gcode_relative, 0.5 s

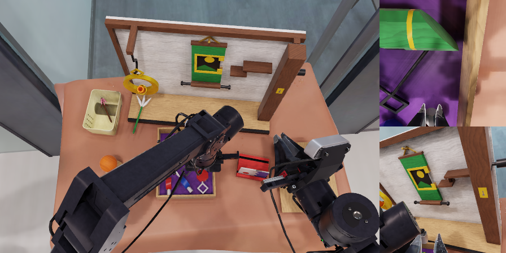R 313 -178 249, 93 31 -18, 24 -91 -34, 14. L 323 -33 34, -1 2 -100, 0 -100 -2, 8. Camera 126 -3 813, 37 0 -93, -3 -100 -1

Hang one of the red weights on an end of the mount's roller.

T1 G91 G1 X0.0 Y0.0 Z0.0 A0.0 B0.0 C0.0 S14.8
T2 G91 G1 X0.6 Y0.5 Z7.6 A0.0 B0.0 C0.0 S0.0
